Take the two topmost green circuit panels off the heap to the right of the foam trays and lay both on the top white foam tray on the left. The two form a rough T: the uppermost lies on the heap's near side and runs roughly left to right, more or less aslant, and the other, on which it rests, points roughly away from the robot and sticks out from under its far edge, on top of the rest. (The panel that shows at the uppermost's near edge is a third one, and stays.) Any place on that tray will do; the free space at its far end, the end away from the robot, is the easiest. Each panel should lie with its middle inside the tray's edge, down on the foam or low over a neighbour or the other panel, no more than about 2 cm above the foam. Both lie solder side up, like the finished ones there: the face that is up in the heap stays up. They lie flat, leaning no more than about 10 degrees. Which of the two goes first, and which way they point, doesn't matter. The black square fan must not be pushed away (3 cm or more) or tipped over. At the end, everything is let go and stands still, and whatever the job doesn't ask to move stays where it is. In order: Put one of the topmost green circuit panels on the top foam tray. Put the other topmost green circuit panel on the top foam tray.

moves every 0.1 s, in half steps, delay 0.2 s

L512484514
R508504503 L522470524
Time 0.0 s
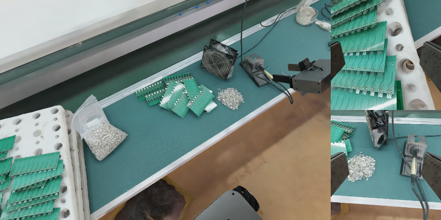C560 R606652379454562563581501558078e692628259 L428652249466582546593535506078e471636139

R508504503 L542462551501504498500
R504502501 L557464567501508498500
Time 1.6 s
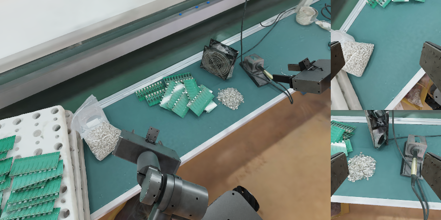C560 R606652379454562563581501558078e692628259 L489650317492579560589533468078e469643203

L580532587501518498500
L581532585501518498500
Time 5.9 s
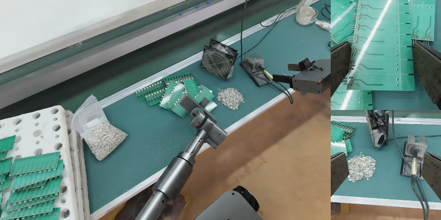C560 R606652379454562563581501558078e692628259 L533694368515577562575533442059e481626239

L499452502
L499456502e477486511
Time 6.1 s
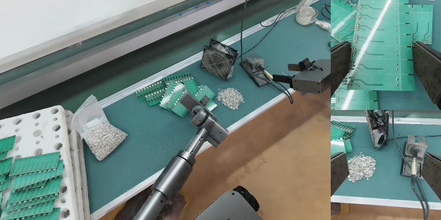C560 R606652379454562563581501558078e692628259 L532689368514577562575533442059e480625240

L500476500e481488508
L500492500
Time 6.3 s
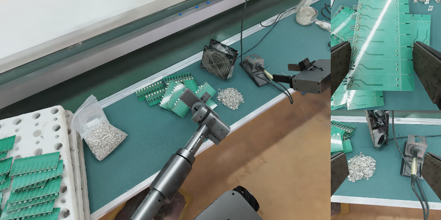C560 R606652379454562563581501558078e692628259 L532683368515577562575533442059e477624241

hold
hold
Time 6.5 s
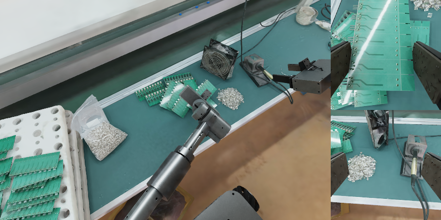C560 R606652379454562563581501558078e692628259 L532682368514577563575533442059e477623241

hold
L485478494
L471454486
L451432479501492498500
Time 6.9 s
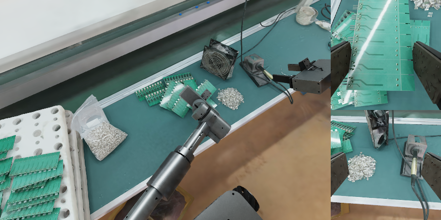C560 R606652379454562563581501558078e692628259 L531679367515577562575533442059e474623241

L443418473501486496500
L434414468501484496500
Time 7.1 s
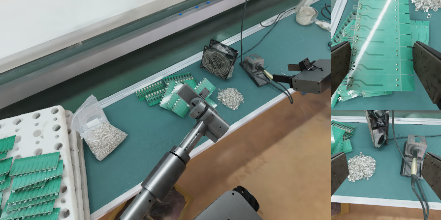C560 R606652379454562563581501558078e692628259 L528674365514577563576532444059e471623239

L426412465501484496500
L415422460501482496500
